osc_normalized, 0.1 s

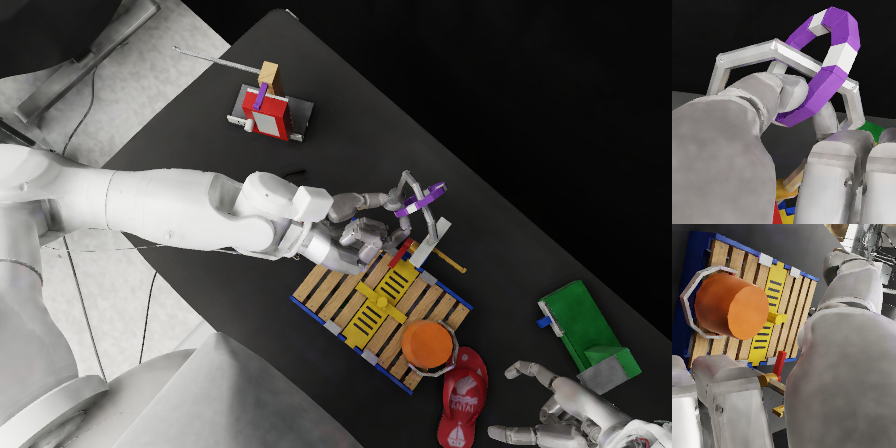R 348 -230 242, -63 37 -69, -76 -8 65, 94, tips -57 -47 198, -57 -158 195, -19 -80 96, 0 -82 92, 20 -87 81. L 462 76 253, 95 -31 6, -28 -90 -33, 8, tips -38 92 190, -37 106 191, -17 78 100, 1 80 93, 21 83 84. Camera 261 25 998, 15 14 -98, 68 -73 0

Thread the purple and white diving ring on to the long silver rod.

[0.000, 0.000, 0.000, 0.000, 0.000, 0.000, -1.00, 0.000, 0.000, 0.000, 0.000, 0.000, 0.000, 0.000, 0.000, 0.000, 0.000, 0.000, 0.000, 0.000, 0.000, 0.000, 0.010, 0.022, 0.003, -0.074, 0.080, 0.026, 1.00, 0.000, 0.000, 0.000, 0.000, 0.000, 0.000, 0.000, 0.000, 0.000, 0.000, 0.000, 0.000, 0.000, 0.000, 0.000]
